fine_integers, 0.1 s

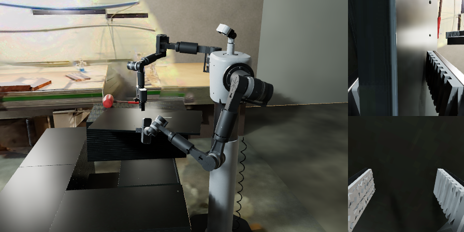R 530 -223 366, 1 1 -100, 22 -97 -1, 55. L 527 39 309, 15 -93 -34, -8 -36 93, 34. Camera 534 1775 1031, -10 -93 -34, -99 11 0
53027,-22275,36556,-31101,-3521,-102,5519,52653,3888,30852,19261,214,2039,3372

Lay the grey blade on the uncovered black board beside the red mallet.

49976,-19377,37398,-31187,-2717,-120,5582,52638,3859,30857,19259,217,2021,0
